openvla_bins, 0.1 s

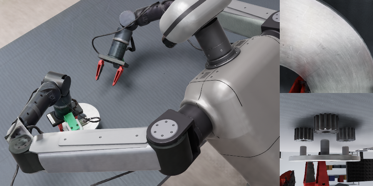R -123 -51 1518, -34 94 -2, 91 32 -27, 59. L -244 110 1424, 0 61 79, -84 43 -34, 44. Camera 1247, 0 -63 -78

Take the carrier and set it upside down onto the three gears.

128 128 128 128 128 128 158 128 129 128 128 128 128 0
